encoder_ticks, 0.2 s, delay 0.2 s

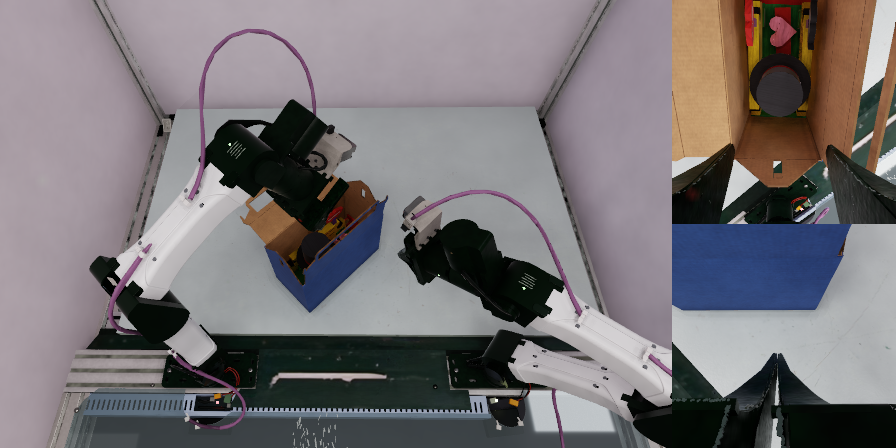R joints 52 46 44 -27 6 4, 184 -97 207, 62 62 -49, 70 -71 -1, 0. L joints -44 92 111 -81 2 1, 235 80 287, 32 -35 -88, -71 -71 2, 69. Camera -163 11 941, 49 3 -87, 0 -100 -3
2635,2572,2549,1738,2114,2097,0,1548,3093,3311,1130,2065,2057,69

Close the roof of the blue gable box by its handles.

2677,2650,2521,1935,2163,2099,0,1668,2950,3129,1201,2223,2023,54
